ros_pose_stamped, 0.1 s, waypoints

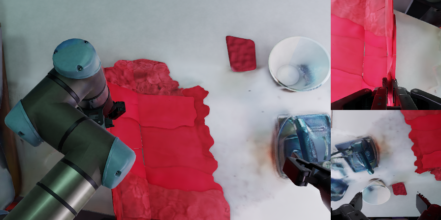R 371 -299 423, 47 -2 -88, 3 100 -1, 88. L 408 171 217, -15 0 -99, -36 93 6, 9. Camera 270 -24 994, 25 5 -97, 19 -98 0
right_pose: {position: {x: 0.3710, y: -0.2991, z: 0.4225}, orientation: {x: 0.012, y: 0.970, z: -0.007, w: 0.241}}
right_gripper: {position: 0.0876}
left_pose: {position: {x: 0.4075, y: 0.1712, z: 0.2168}, orientation: {x: 0.182, y: -0.980, z: -0.015, w: 0.073}}
left_gripper: {position: 0.0089}

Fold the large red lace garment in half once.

left_pose: {position: {x: 0.4444, y: 0.0743, z: 0.2900}, orientation: {x: 0.184, y: -0.980, z: -0.027, w: 0.076}}
left_gripper: {position: 0.0000}
